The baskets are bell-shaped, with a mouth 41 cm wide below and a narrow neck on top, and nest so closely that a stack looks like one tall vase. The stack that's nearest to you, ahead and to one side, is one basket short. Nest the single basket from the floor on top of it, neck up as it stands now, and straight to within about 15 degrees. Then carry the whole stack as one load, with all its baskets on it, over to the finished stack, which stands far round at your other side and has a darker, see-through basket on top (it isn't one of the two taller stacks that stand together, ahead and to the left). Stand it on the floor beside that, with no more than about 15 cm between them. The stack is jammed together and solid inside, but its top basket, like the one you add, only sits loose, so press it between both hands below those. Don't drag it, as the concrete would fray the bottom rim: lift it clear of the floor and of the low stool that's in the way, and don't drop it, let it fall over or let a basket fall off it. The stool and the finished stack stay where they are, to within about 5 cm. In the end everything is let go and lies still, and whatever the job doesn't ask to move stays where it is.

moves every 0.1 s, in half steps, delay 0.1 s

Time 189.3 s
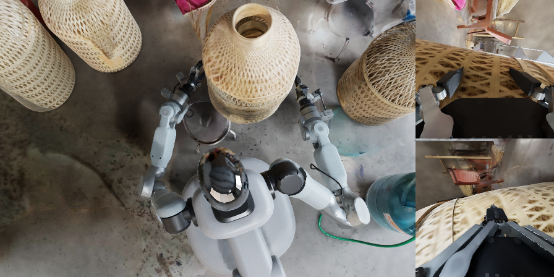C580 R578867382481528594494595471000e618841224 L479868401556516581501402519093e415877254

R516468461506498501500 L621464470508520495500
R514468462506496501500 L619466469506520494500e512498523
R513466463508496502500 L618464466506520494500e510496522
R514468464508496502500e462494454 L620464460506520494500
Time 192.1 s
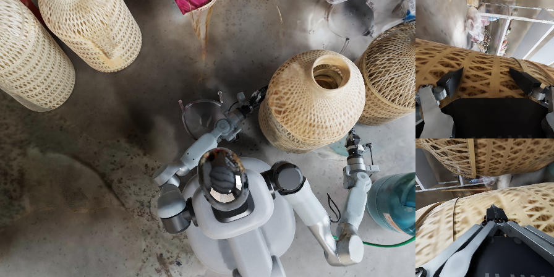C580 R643893332504527596488596473000e601821195 L551895374574516566505402517093e430879262

R461548526507490504500 L555530463502512492500e518502509
R460526525506490506500 L553512462502512492500e512498512
R459516526506490506500 L554498465504512493500
R459510529507490504500e521512524 L553494469505512491500
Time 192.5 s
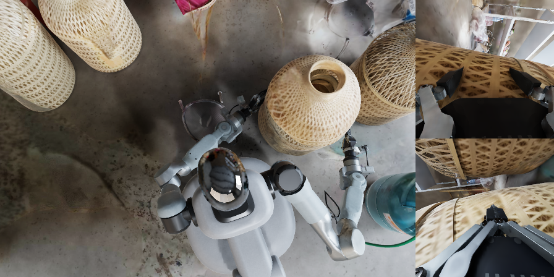C580 R643905332505528596488596473000e605826199 L551906374574516566505402518093e431880262

R458512528507490504500e522510525 L552496468502512492500
R461504526507490504500 L554488465502512492500
R464500525507490504500 L557482464502512492500
R463496527507490504500 L556480466503512490500e510496515
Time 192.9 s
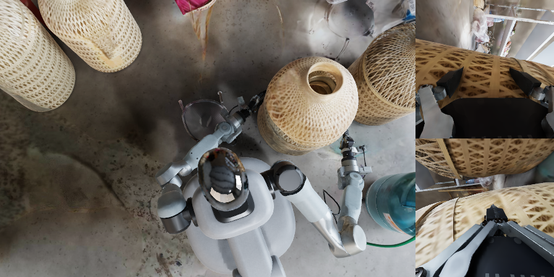C580 R643910332504527596488596473000e607828202 L551912374573516566505402518093e432880263

R461496526507490504500 L553478466505512491500e506494517
R459494526507490504500e518500517 L552474468504512493500
R458492528506490506500e520496517 L551474470502512492500
R459490526506490506500 L552472468502512492500
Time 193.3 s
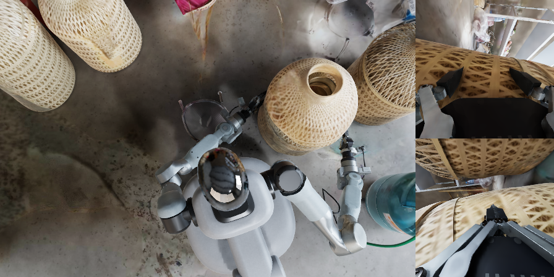C580 R643913332505527596488596474000e608829204 L551914374573516566505402518093e432879264

R462490524507490504500 L554472465504512493500
R464492525505490503500 L556474466505512491500
R461490526505490503500 L553474466502512492500
R460486525506490506500 L550474467502512492500e506496513
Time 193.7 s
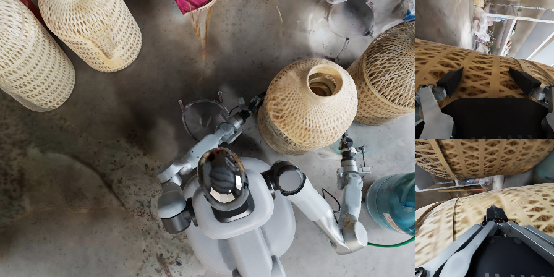C580 R643914332505527596488596474000e609829205 L552915374574515566505402517093e432879265

R460486525506490506500e512498512 L550472467501510491500e506496513
R457486525506490506500e511498509 L550472467501510494500
R458486524504490505500 L548472466501510494500
R456488523504490505500 L548474466501512494500
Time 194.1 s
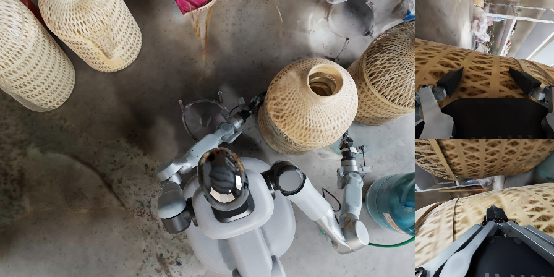C580 R644914332505526596488596474000e610829205 L552915374574515566505402517093e432878266

R456486523504490505500 L548474466501512494500
R456486523504490505500 L548472466502510492500
R455486524504490505500 L548472466501510491500
R457486525504490505500 L548472466501510491500
R455484524506490506500 L547472468501510494500
R455484524506490506500 L547472468501510494500
R468492518506490506500 L535480472501510494500
R481500512507490504500 L522488478502510492500
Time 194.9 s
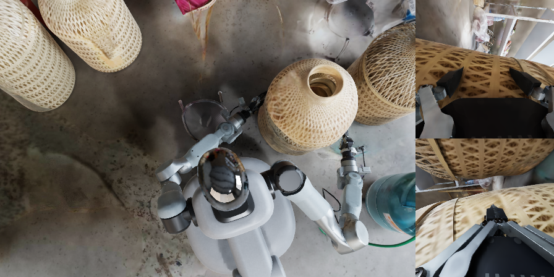C580 R644915332505527596488596474000e610829206 L552915374574515566505402517093e431878266

R497496505505490503500 L505484487501510494500
R511486497502492504500e523482516 L488480497500508496500
R525470485e524462510 L469466500
R535464472 L451460508
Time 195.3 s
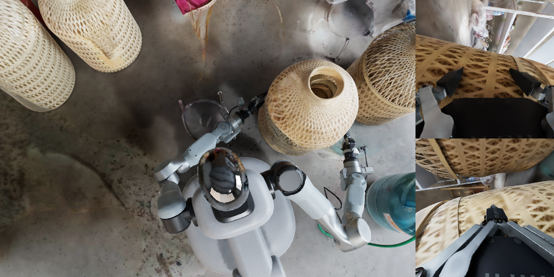C580 R645913331500524597486596476000e612827207 L551913372578512561503401516093e428877266

R526456460 L453446497
R512444456 L462436482
R497440459e501422482 L473430472
R490438462e504418486 L476432470
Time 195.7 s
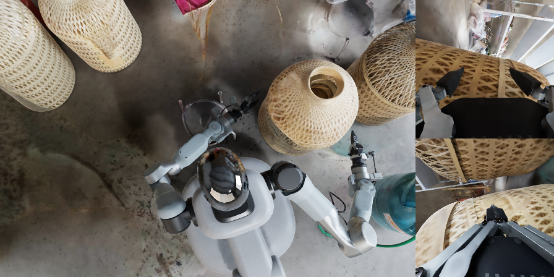C580 R650903323500524597487596476000e613817204 L542903370578513562503401516093e419875264

R486466480 L490456482
R493488496 L499482495
R495496504
R498498503
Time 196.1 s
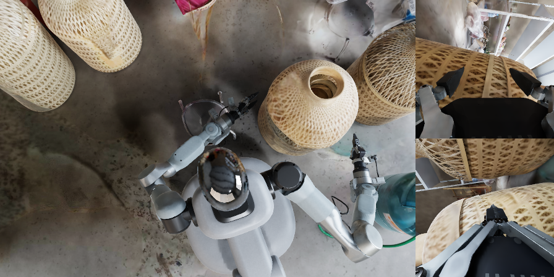C580 R649898319500525597487596476000e613808203 L540896367578512561503401516093e414874261

hold
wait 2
R499500502500500500540
R499500502500500500540
R500500500500500500540
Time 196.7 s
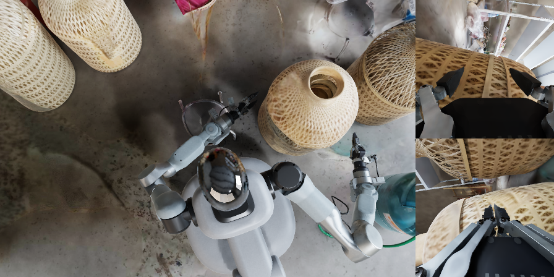C580 R648897319499524597487596476016e613808203 L539896367578512562503401516093e414874261

R500500500500500500540
R500500500500500500540
R500500500500500500540
R500500500500500500527
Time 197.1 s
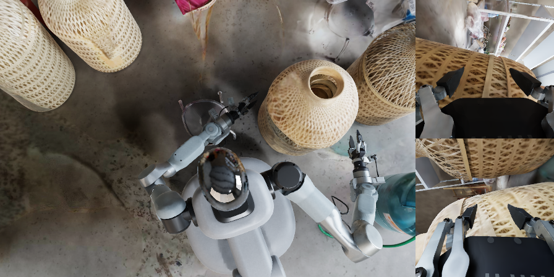C580 R648897319499524597487596476072e613808203 L539896367578512562503401516093e414874261

R500500500500500500513
hold
hold
hold
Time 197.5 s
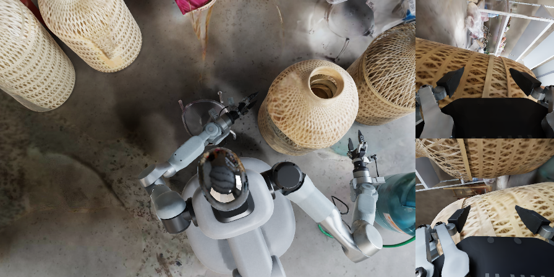C580 R648897319499524597487596476091e613808203 L539896367578512562503401516093e414874261

hold
hold
hold
hold
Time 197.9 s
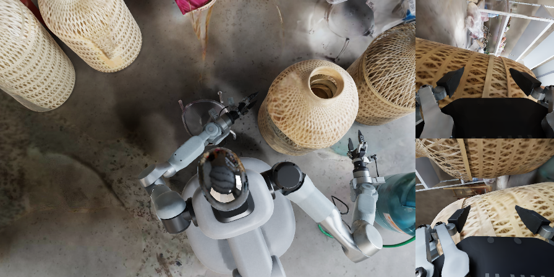C580 R648897319499524597487596476091e613808203 L539896367578512562503401516093e414874261

hold
hold
hold
hold
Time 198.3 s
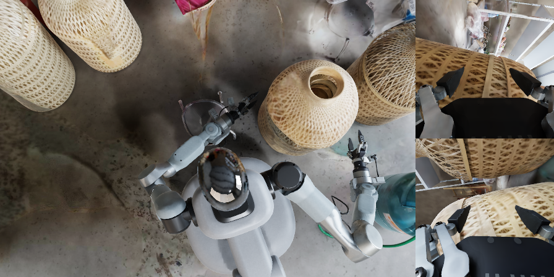C580 R648897319499524597487596476091e613808203 L539896367578512562503401516093e414874261

hold
hold
hold
hold
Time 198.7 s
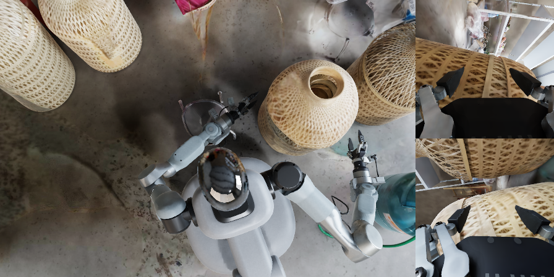C580 R648897319499524597487596476091e613808203 L539896367578512562503401516093e414874261

done
